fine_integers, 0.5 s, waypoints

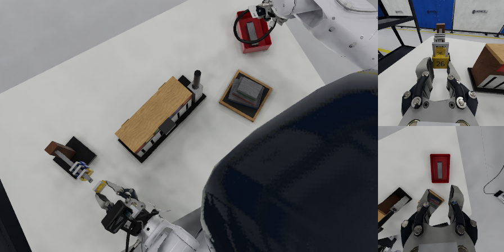R 529 -348 207, 32 -13 -94, -40 -92 -1, 42. L 387 250 118, 95 32 -6, 32 -95 0, 30. Camera 260 71 1023, 16 -10 -98, -54 -84 0
52931,-34770,20746,29650,-6188,5346,4235,38690,24959,11812,-21055,-3418,-19910,3021

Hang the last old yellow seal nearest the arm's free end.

52918,-34783,20721,29644,-6179,5361,4202,41472,26082,11808,-21186,-3505,-19829,0
